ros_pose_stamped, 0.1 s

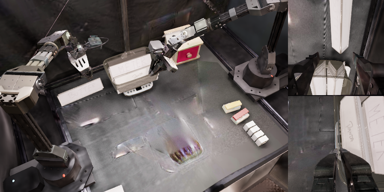R 197 -9 117, 3 71 -71, 100 -5 -1, 3. L 318 241 137, -1 -19 -98, 100 0 -2, 63. Camera -388 331 928, 50 -26 -82, -46 -89 0
right_pose: {position: {x: 0.1969, y: -0.0085, z: 0.1169}, orientation: {x: -0.669, y: -0.637, z: -0.275, w: 0.267}}
right_gripper: {position: 0.0029}
left_pose: {position: {x: 0.3183, y: 0.2413, z: 0.1366}, orientation: {x: 0.702, y: 0.706, z: -0.073, w: 0.062}}
left_gripper: {position: 0.0634}

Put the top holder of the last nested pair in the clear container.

right_pose: {position: {x: 0.1969, y: -0.0084, z: 0.1170}, orientation: {x: -0.669, y: -0.637, z: -0.275, w: 0.267}}
right_gripper: {position: 0.0000}
left_pose: {position: {x: 0.3228, y: 0.2689, z: 0.1101}, orientation: {x: 0.699, y: 0.710, z: -0.068, w: 0.055}}
left_gripper: {position: 0.0642}
